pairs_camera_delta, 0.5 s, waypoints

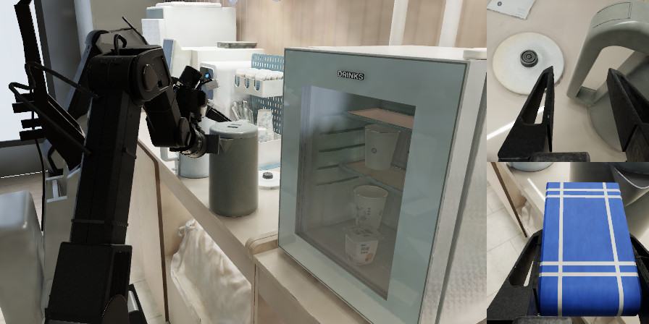R -102 -35 934, 10 7 99, 99 5 -10, 52. L -49 -123 1173, 87 48 8, -4 23 -97, 36. Camera 494, 1 -94 -33

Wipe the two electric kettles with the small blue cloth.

R: position x=-3 y=+0 z=+1 grip=-41 | L: position x=+13 y=+53 z=+5 rotation rx=+4.5 ry=+14.8 rz=-4.5 grip=+1
